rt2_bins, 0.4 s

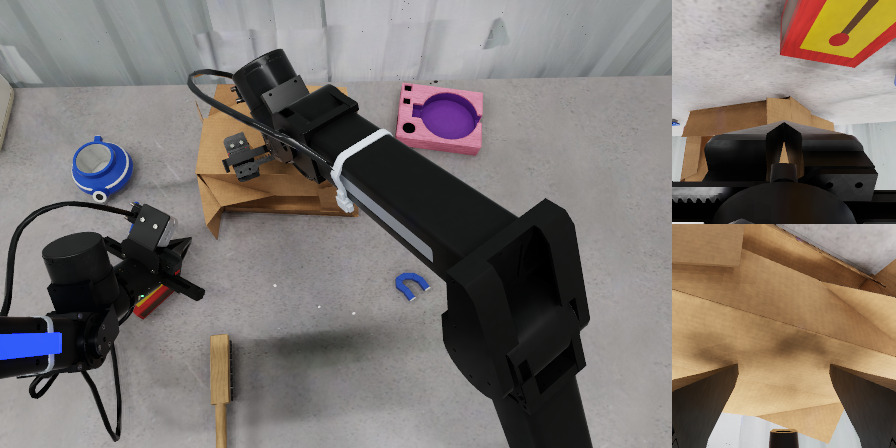R 517 4 153, 50 15 -85, -29 96 0, 78. L 414 166 64, 65 -48 -60, 58 81 -2, 0. Camera 139 -20 740, 38 -6 -92, -12 -99 1

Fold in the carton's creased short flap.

0 128 128 128 127 128 129 34 128 128 128 129 128 128 255
